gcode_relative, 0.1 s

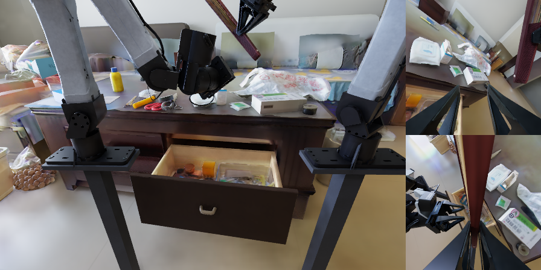R 240 -68 802, 21 49 -84, 84 -54 -11, 16. L 198 -17 681, 90 -41 -14, -24 -73 64, 48. Camera -408 1 801, 89 7 -45, 6 -100 -3

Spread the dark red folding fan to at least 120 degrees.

T1 G91 G1 X0.0 Y0.0 Z0.0 A0.0 B0.0 C0.0 S0.0
T2 G91 G1 X-6.4 Y-12.2 Z5.7 A-1.4 B-1.3 C0.1 S48.5
